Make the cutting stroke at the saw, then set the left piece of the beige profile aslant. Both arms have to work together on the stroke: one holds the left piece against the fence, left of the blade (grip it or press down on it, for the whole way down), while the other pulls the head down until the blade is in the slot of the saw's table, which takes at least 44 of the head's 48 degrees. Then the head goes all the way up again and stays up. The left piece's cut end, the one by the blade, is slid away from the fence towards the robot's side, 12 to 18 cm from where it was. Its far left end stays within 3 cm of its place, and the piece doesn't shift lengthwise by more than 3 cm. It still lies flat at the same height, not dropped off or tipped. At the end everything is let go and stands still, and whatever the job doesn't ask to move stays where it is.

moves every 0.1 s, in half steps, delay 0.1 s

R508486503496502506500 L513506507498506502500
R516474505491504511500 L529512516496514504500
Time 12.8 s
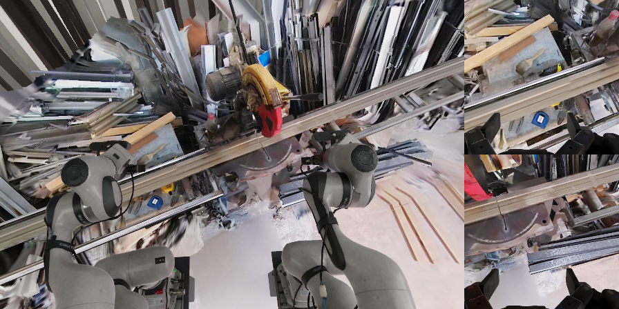C562 R585727366500589547600497507089e581678215 L405728355499589546600498506089e435677208

R527448510480506521500 L554526530492526505500
R535428517474508530500 L577534546487538509500
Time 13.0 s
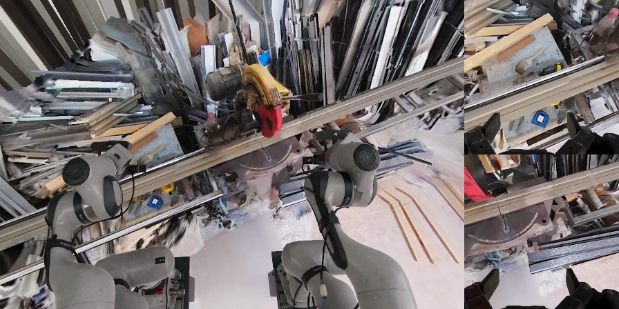C562 R587725365498589545600500505089e581676216 L407729355499590544600500502089e433676209

R536406529467510538500 L594544559485546509500
R535394539463508541500 L603548570483552511500
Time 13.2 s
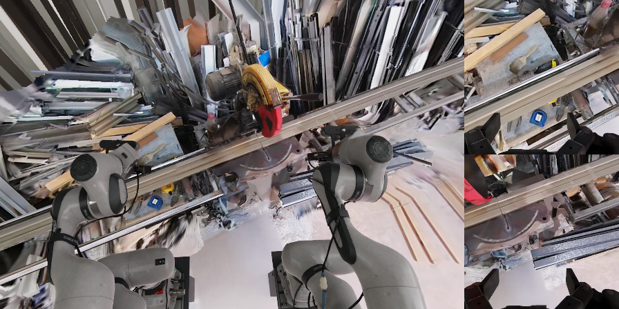C562 R590720365491591540600509501089e583672220 L413733357501591541600502492089e430672212

R526388550459508541500 L604554576481554511500
R522386556457508543500 L604558578481556511500
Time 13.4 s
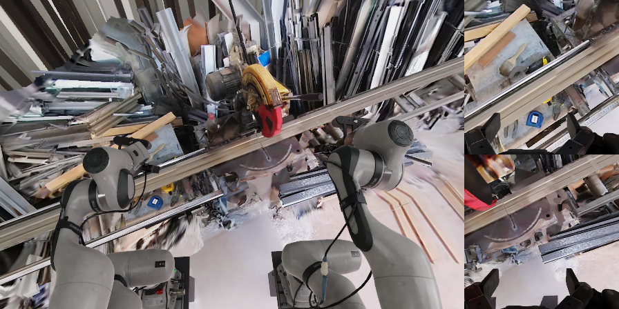C562 R592712367482593532598520497089e585667228 L420737361503593537598505479089e426667217

R509384563457508541500 L600562578481556511500
R503384566457510541500 L598568578479556510500
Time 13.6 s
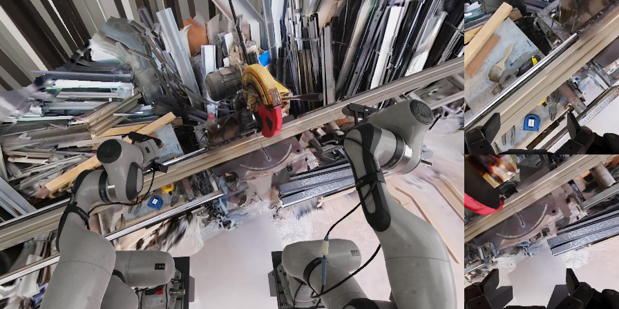C562 R593704369473593524595530493089e587661238 L427742365505595532594507466089e423661226

R491382569457510541500 L594572578479556510500
R484382571457512541500 L592576577481554511500
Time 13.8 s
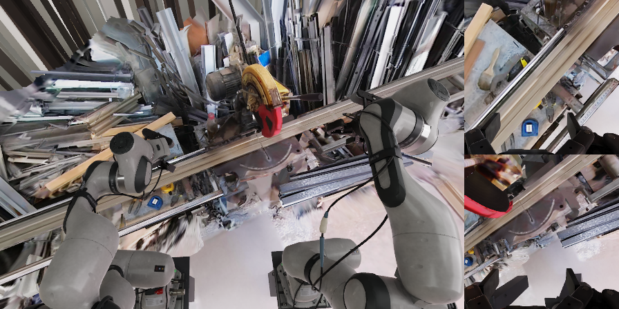C562 R593697373463592516591539487089e588656249 L433747369506596526588507453089e422656236

R476384572457512541500 L588584577481554511500
R472386572457512539500 L586588575481556511500
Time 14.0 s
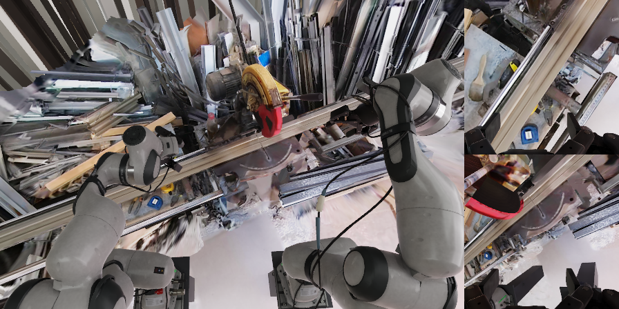C562 R591689377453588508586548480089e588652261 L439753373506598520581507442089e421653247

R466390574459512539500 L581594572481556511500
R460392575459510537500 L575598570481556513500
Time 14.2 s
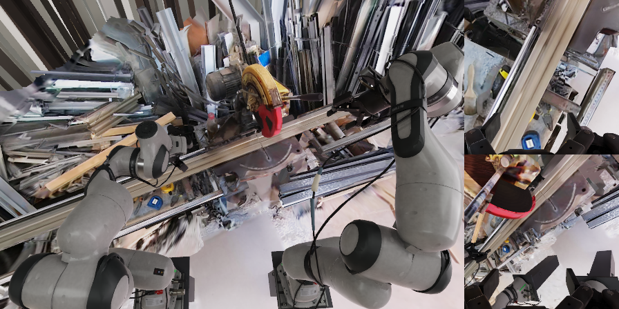C562 R588681381443582501579555473089e588651274 L445760377506599515573506431089e423650258

R458402573461510533500 L567598567483554513500
R459410569464508529500 L559598563485552513500
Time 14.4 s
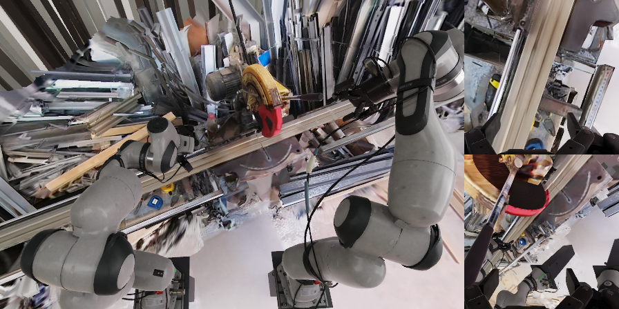C562 R584673385433574496571562465089e587651286 L450768380505600509563504422089e425650269

R463426559466508523500 L548586556487546511500
R472440550471506518500 L540576551489540509500
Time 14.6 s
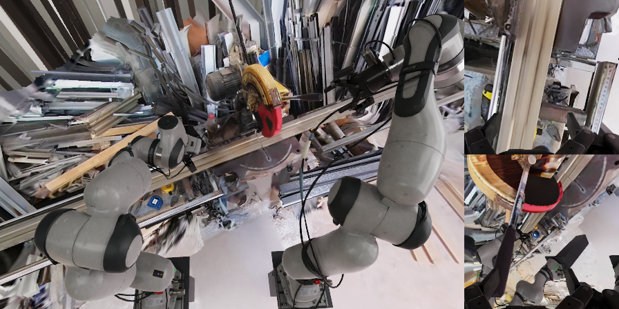C562 R580667390427567491564564459089e586653296 L453775383503600504554502416089e427651279

R483456539477506512500 L529556542492532505500
R490464527483504509500 L523540536496526506500
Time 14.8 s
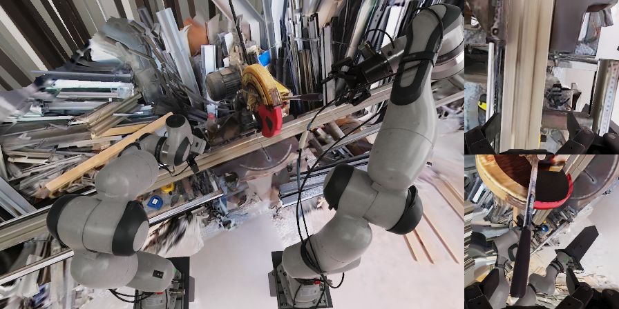C562 R577664393423563488560565454089e586655303 L455780386501600501547500412089e429652286

R497474516490502503500 L516520527498518504500
R502480506492502501500 L513506519500512502500
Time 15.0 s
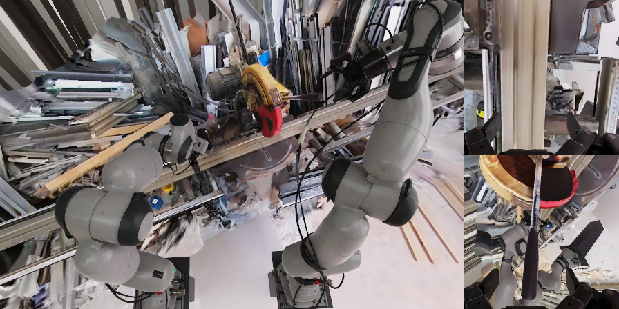C562 R576663395422561487559565452089e586656307 L456783387500600499543499410089e430653290

R504484500 L509496515502508502500
R504486496 L507494511502506502500
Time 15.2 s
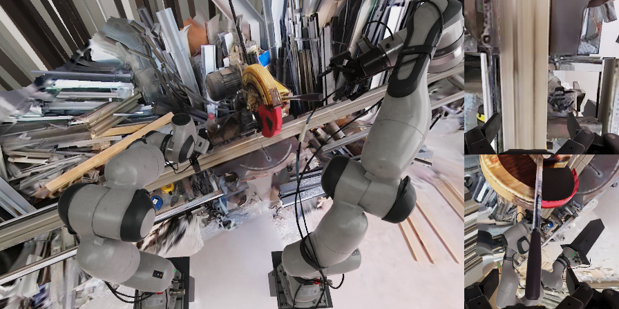C562 R576662395422561487559564451089e587657308 L457784388500600499542499409089e430653291

R504488496 L505492508
R504488496 L506494506
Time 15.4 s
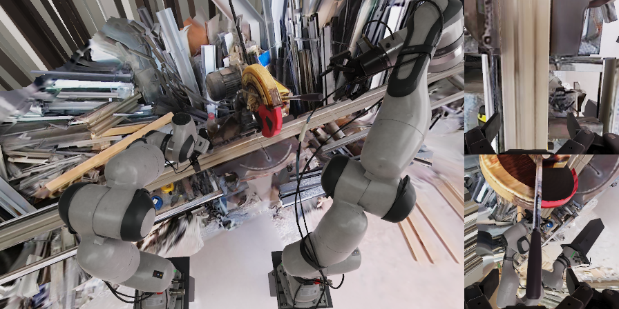C562 R576662395422561487559564450089e587657309 L457783388500600499542499409089e430653291

R504490496 L506494506
R504490496 L506494504
R502490496 L506494504
R502490496 L506494504
R502490496 L506494504
R502490496 L506494504
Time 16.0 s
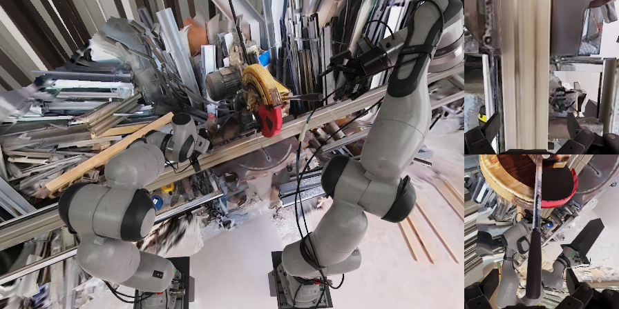C562 R576662395422561487559564450089e587657309 L457783388500600499542499409089e430653291

R502490496 L506496504
R504490498 L504498502
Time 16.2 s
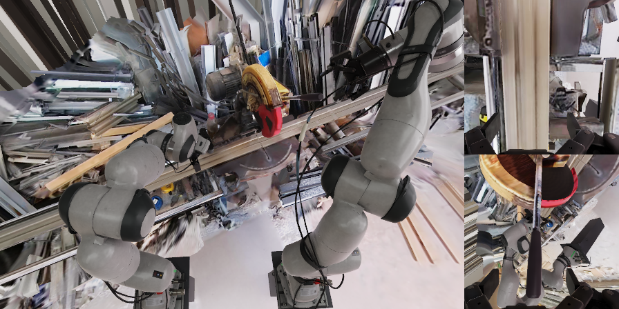C562 R576662395422561486559564450089e587657309 L457783389500600500541500409089e430653291

R504494500 L500498502
hold
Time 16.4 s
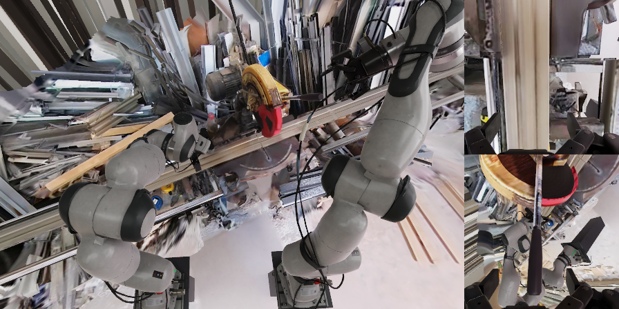C562 R577661395422561486558564450089e587657309 L457783389500600500540500408089e430653291

hold
hold
